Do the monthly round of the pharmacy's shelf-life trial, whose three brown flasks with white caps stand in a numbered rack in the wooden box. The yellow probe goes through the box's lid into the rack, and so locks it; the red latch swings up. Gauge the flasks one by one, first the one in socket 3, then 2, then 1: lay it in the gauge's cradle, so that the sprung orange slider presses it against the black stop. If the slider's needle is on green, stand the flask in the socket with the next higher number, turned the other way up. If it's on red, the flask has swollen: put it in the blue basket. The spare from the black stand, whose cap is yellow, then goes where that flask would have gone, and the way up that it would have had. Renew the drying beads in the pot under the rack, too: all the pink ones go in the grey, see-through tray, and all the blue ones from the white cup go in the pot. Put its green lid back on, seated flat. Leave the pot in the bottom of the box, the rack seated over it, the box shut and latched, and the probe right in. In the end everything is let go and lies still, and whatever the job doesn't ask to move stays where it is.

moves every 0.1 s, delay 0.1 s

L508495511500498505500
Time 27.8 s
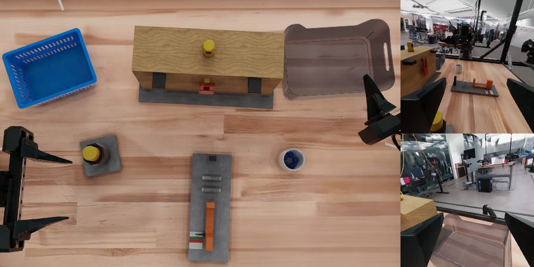C584 R577673298453510588588514546080 L452671247600504499499489401081

L516489523501497509500
L520483528501496510500
L523488525501497510500
L526492525501496511500
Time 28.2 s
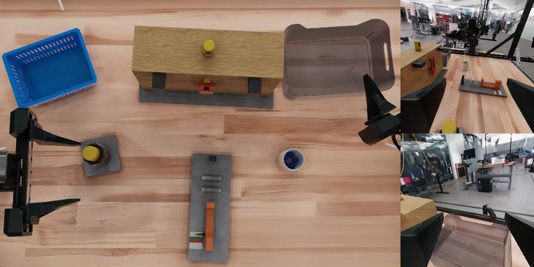C584 R577673298453510588588514546080 L459668257598518504506489401081

L527493525501496511500
L528495524502497510460
L529498523501498509460
L529498522501498507472
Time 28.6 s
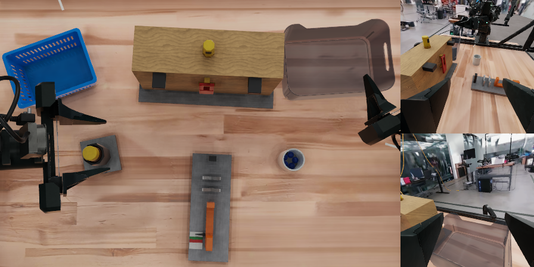C584 R577673298453510588588514546080 L470668266594534508512492401049

L528498524501499506491
L528499525502499506500
L527499525502499505500
L527499525501499504500
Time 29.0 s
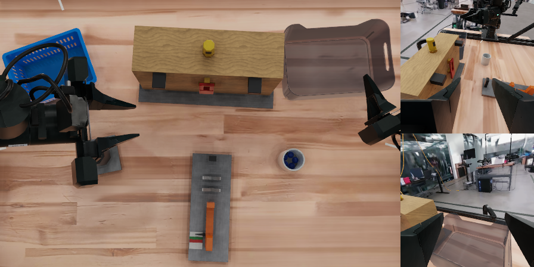C584 R577673298453510588588514546080 L480669276590542510514494401040

L526497528501500504500
L525497527502500503500
L524497528502500503500
L523497529
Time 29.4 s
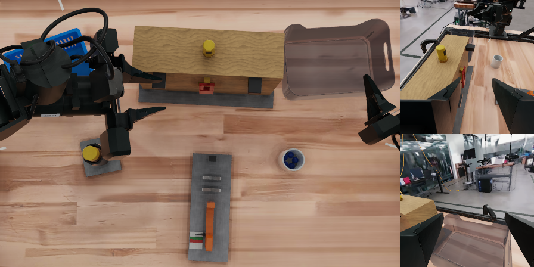C584 R577673298453510588588514546080 L490669287588546511515496401040

L520495528501500502500
L513497518
L510496514
L510496515501500501500
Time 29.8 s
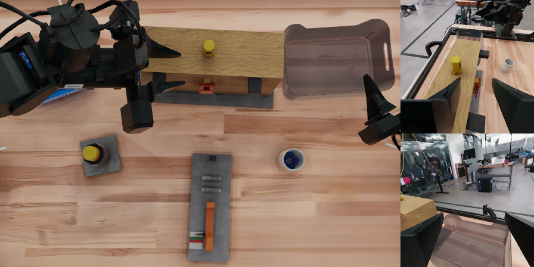C584 R577673298453510588588514546080 L496668295587548511515497401040

L509495516
L508497512
L507497509
L505497508501501500500
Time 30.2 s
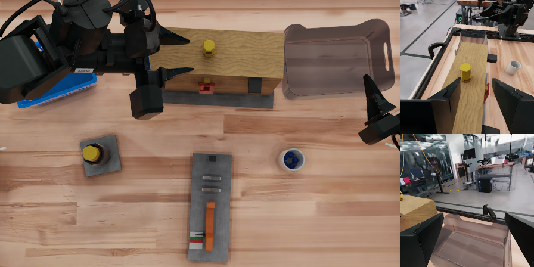C584 R577673298453510588588514546080 L499668300586549512515498401040

L504497507
L503497506
L504498505
L504497505
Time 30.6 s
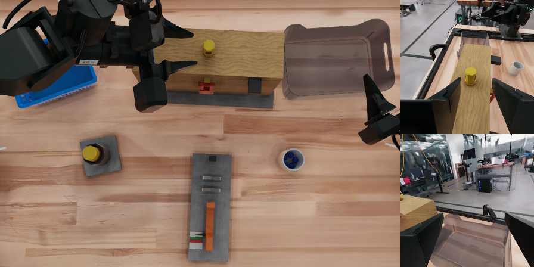C584 R577673298453510588588514546080 L500667302586549511514498401040

L504497505
L503497504
L501498502
L501498501
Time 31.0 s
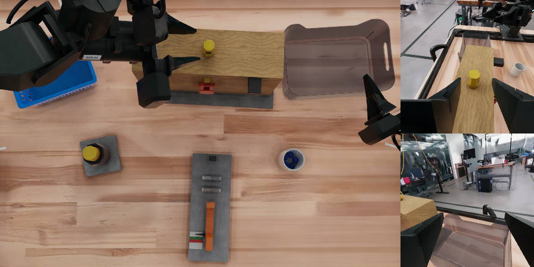C584 R577673298453510588588514546080 L501667304586550511514498401040

L501498501
L500498501
L501498500
hold
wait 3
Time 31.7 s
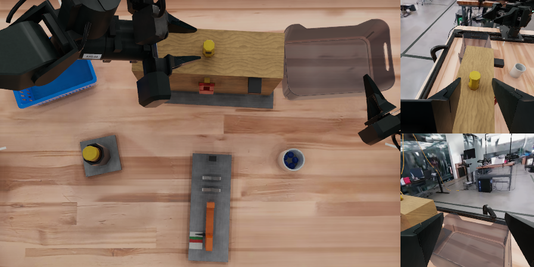C584 R577673298453510588588514546080 L501667304586549511514498401040

L505505501
L509509502
L510510501
L508508501
L505506501
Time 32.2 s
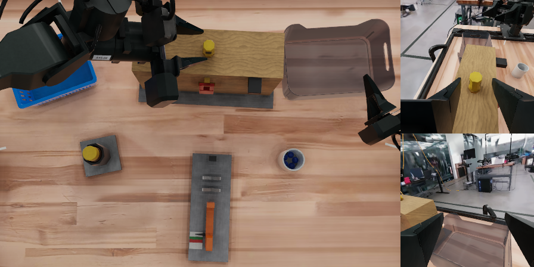C584 R577673298453510588588514546080 L504671304586549511513499401040

L504504501
L504504501
L504504501501500500500
L504504501
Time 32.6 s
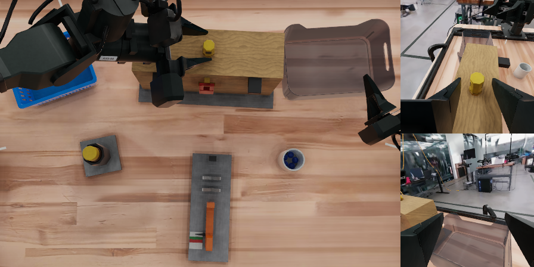C584 R577673298453510588588514546080 L506672304586549511513499401040

L504503500
L504502500
L502501501500499499460
L501501500500499500460
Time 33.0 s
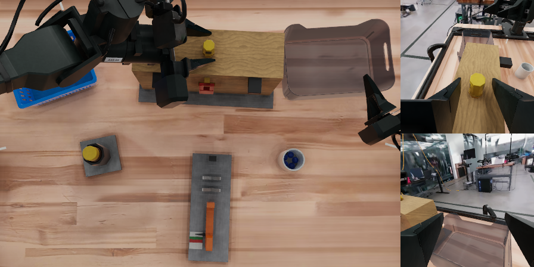C584 R577673298453510588588514546080 L507673304586549512514500401027

L500501500500500500473
L500500500500500500482
L500500500500500500482
L500500501500500500482
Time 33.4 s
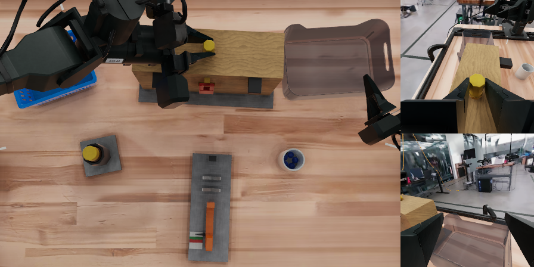C584 R577673298453510588588514546080 L507674305586549512514500401019

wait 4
L499486500
L499472499
L500464499
L500464500
L496479491499500508490
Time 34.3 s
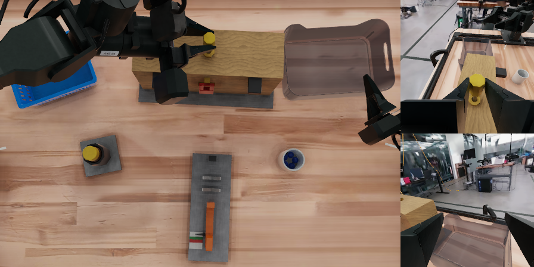C584 R577673298453510588588514546080 L507662305586549512514499401018

L493492482498500516490
L490504477497499520490
L488508477497499520490
L486515475497500520490
